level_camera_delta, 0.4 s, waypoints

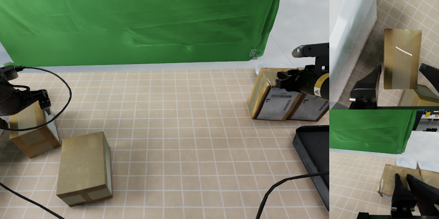R 326 366 447, -14 48 87, 99 1 15, 22. L -377 414 350, -13 96 24, 88 0 47, 99. Camera 519, -2 75 67, 100 2 0

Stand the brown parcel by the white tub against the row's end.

R500500500500500500499 L492543514476500487501
